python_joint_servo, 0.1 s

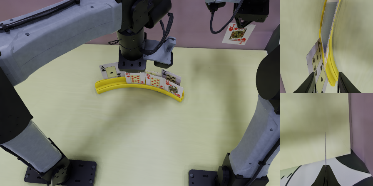R joints 2 113 123 -94 7 -78, 380 -241 227, 10 -12 -99, 98 -18 12, 0. L joints -38 99 87 -70 -8 51, 286 37 151, 18 3 -98, -98 -3 -18, 27. Camera -39 -24 611, 46 7 -89, 8 -100 -4
right.servo_j([0.028, 1.977, 2.143, -1.637, 0.128, -1.364])
right.gripper.move(0.000)
left.servo_j([-0.659, 1.730, 1.510, -1.223, -0.132, 0.885])
left.gripper.move(0.027)

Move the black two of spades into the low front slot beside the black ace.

left.servo_j([-0.772, 1.689, 1.472, -1.124, -0.170, 0.980])
left.gripper.move(0.030)
